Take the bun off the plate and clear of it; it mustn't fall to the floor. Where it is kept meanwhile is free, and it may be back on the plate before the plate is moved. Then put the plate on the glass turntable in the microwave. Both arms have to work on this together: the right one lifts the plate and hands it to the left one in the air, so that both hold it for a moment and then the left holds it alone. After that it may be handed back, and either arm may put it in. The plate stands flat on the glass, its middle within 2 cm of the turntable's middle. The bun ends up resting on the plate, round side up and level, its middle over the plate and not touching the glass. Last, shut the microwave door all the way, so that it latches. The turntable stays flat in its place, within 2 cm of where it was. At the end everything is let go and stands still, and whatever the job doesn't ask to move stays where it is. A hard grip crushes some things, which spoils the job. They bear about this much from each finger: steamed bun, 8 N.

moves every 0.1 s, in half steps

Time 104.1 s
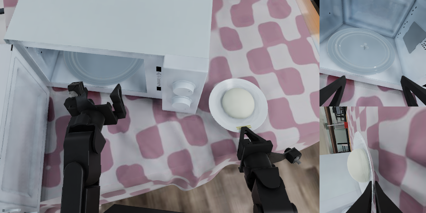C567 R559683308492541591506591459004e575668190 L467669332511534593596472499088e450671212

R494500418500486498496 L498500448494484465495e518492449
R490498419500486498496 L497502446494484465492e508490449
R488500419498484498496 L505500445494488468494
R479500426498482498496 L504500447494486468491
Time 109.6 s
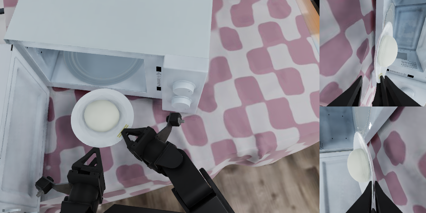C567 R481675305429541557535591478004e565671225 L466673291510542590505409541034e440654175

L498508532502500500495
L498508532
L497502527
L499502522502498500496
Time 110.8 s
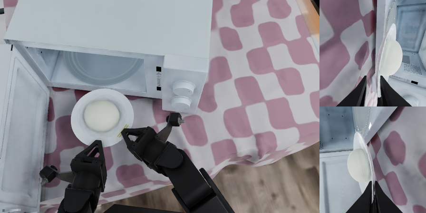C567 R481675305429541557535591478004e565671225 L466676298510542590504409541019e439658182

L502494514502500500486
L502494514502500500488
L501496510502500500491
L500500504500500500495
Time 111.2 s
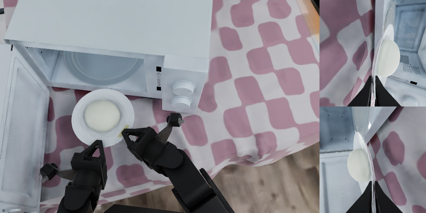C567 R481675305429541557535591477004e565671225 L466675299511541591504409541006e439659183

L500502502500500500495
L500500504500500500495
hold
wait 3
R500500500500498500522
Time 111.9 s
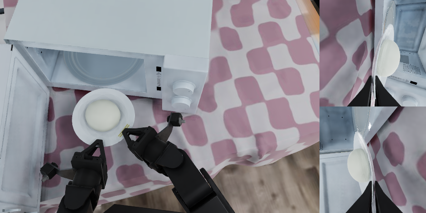C567 R481675306429541557535591477006e565671225 L466675299511541591504409541006e439659183

R500500500500498500522
R500502500500500498517
R502504500 L500490498
L500488500
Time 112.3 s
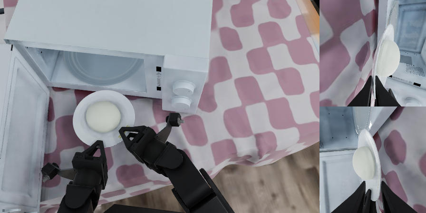C567 R481675305428541556534591478025e565671225 L466677299510543590505410543006e439659183

L500488500
L500490498
R521492487 L500494498
R537482471
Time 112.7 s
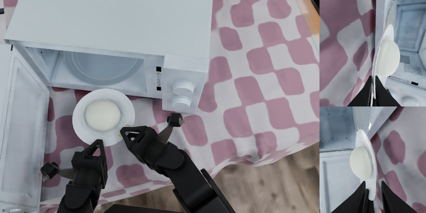C567 R483673304428541557535591478025e567671224 L466676300511542590504409541006e440660185

R552478463502502500505 L495500527
R551486457500502500505 L493500555500498500495
R555492459500500500510 L488494582502496502495
R560492462500500500508 L484496583
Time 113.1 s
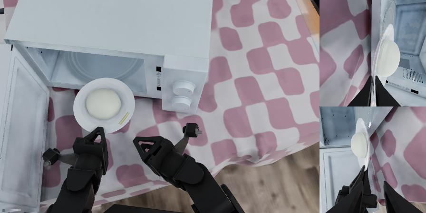C567 R492671296428541556535591479034e575671216 L466675309510542590504409542006e440664194

R562498460500502500511 L485504572498496502495
R555498459500502500507 L483508571
R555498457498500500510 L485506574
R558496461500500500507 L481504577498496502495
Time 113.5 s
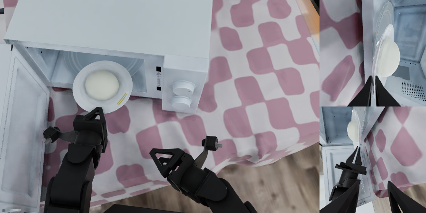C567 R502670288428541556535591479047e584669207 L464675322508543590504410543006e441668208

R540498479500502500505 L483506577498494502495e514516577
R515502490 L487504576e518512576
L493508575496496499495
L497512575494496499495
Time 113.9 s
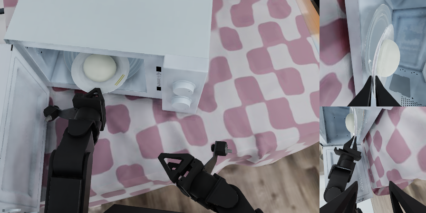C567 R506670286429541557536591478049e588667204 L462676336506544590504410544006e442670222

L499508577496496499495
L500510568
L500512546496496500495
L499514538494496501495
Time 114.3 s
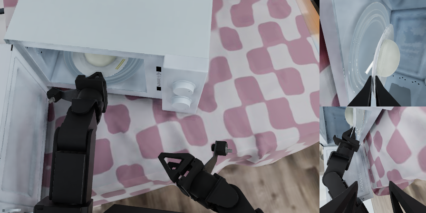C567 R506670286429541557535591478049e587667204 L462676347505545589503411545006e444671234

L502512536
L505506540
L505504526
L504510518
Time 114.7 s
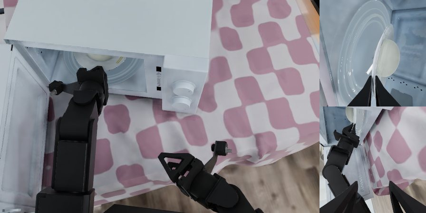C567 R506670286429541557535591478049e587667204 L462677352504546589503411546006e444670239

L504514516
L504514520496500500495
L504508516
L504508516
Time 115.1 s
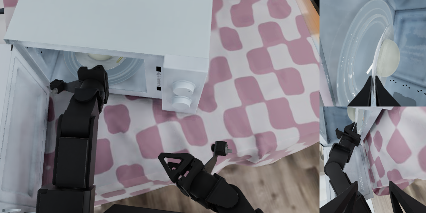C567 R506670286429541557535591478049e587667203 L462679354504547588503412547006e445670240

L505512511
L506518513496500499495
L505512511
L505506509
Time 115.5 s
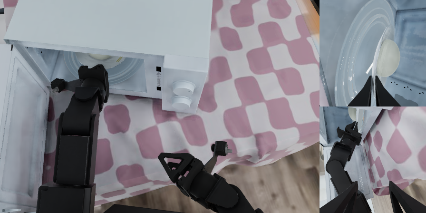C567 R506670286429541557535591478049e587667203 L462680355504547588503412547006e445670241

L505508505
L504506503
L504506503
L504506503
L504506503
L504506501
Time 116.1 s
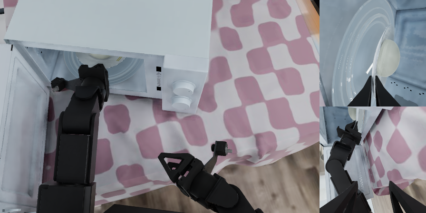C567 R506670286429541557535591478049e587667203 L462680356504548588503412547006e445670242

L504506500
L502504500
L504504500
L502504500
L502504498
L502504498
L502504498
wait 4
L502502498500500500516
L502502498500500500516
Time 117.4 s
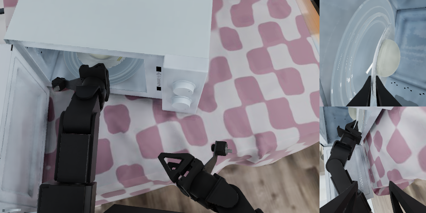C567 R506670286429541557535591478049e587667203 L462681356504548588502412548013e445670242

L500500498500500500513
hold
L498496500
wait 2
L496496484
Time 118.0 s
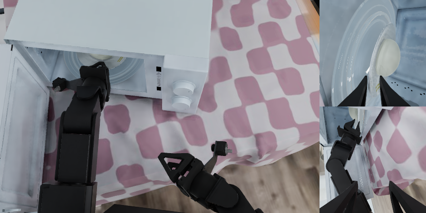C567 R506670286429541557535591478049e587667203 L462681356504548588502412548020e445670241

L494492468
L492490455504500501500
L492492451506500499500
L491484445514504498500
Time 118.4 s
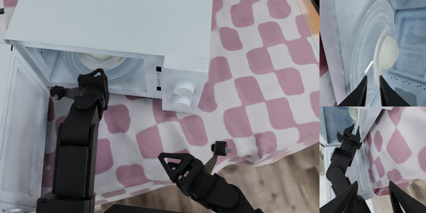C567 R506670286429541557535591478049e587667203 L462679349505544590503410544020e444670233

L491472441522508499500
L485474429525508503500
L483474428527508507500
L483480426525508519494
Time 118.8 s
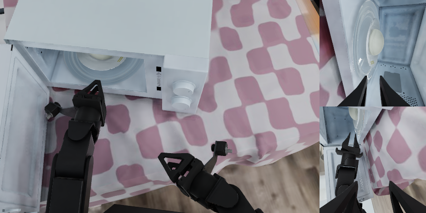C567 R506670286429541557535591478049e587667203 L462672336510526596506403525019e441670216

L489486425522506528494
L501490427520508530491e470478421
L505492427518510532495e473474425
L505494427518508532495
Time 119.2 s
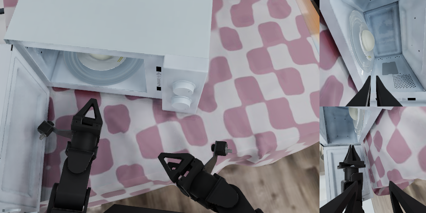C567 R506670286429541557535591478049e587667203 L462669323509511599528404508007e436666201

L503492425518508534500
L501496427512508535495
L500496432511508537500
L500494436507508537500
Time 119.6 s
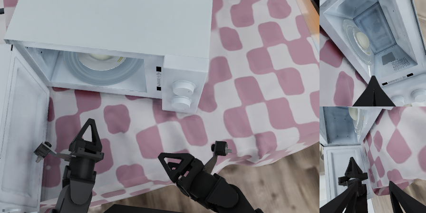C567 R506670286429541557535591478049e587667203 L462668309511503599553415497000e430659189

L498498436503506538500
L498494438503504538500
L499496440503504538500
L499494440503506538500
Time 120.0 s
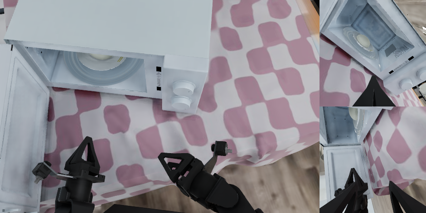C567 R506670286429541557535591478049e587667203 L461667298511503599575434494000e426652180

L498496438501506538500
L498494438503504538500e486456449
L498494438503504538500e490456451
L490498437500502534500
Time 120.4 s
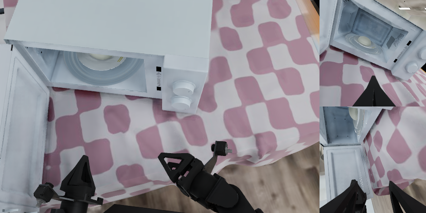C567 R506670286429541557535591478049e587667203 L460666286512504599591459491000e423644171

L486498433500504534500
L478500432498504532500
L470500435498504532500
L464498436500504534500
